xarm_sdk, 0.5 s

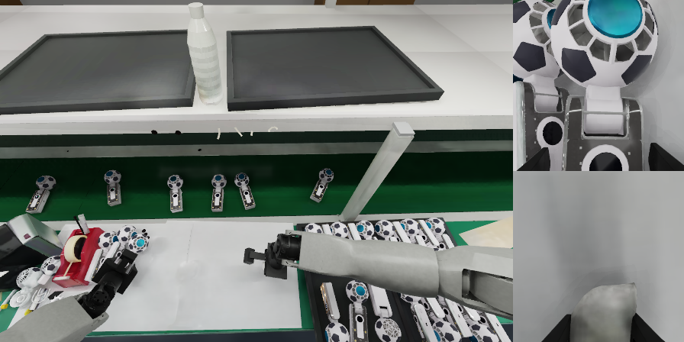R 400 14 40, 3 21 -98, 100 -9 1, 35. L 414 524 35, 75 17 -64, -27 -81 -53, 60. Base. Camera 160 59 862, 63 0 -78, 0 -100 0
right.set_servo_cartesian([399.8, 14.3, 39.9, 179.5, -11.9, 85.0])
right.set_gripper_position(329)
left.set_servo_cartesian([414.1, 523.5, 34.8, -140.7, -33.7, -43.1])
left.set_gripper_position(562)
base.move(0.0, 0.0, 0.0)

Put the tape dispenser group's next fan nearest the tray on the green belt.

right.set_servo_cartesian([403.2, 0.8, 103.0, 178.8, -23.2, 75.8])
right.set_gripper_position(295)
left.set_servo_cartesian([415.2, 523.3, 35.0, -140.3, -33.5, -43.2])
left.set_gripper_position(433)
base.move(0.0, 0.0, 0.1)
